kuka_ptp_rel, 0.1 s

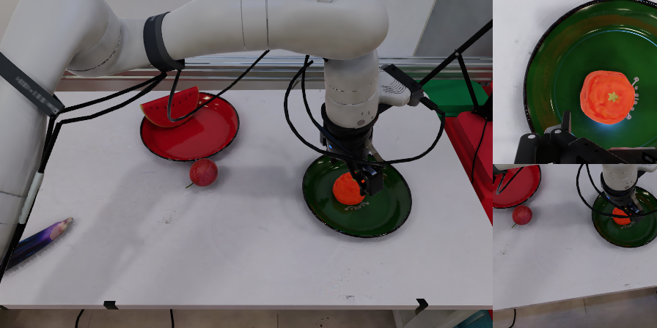R joints -143 -87 -12 -66 -69 -80 30, 626 -161 74, 22 -14 -97, -52 -86 0, 89. Camera 151 -213 643, 54 34 -77, 51 -86 -2

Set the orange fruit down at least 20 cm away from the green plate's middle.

PTP_REL {A1 -0.47, A2 -0.15, A3 -0.20, A4 0.20, A5 -0.27, A6 0.37, A7 -0.09}
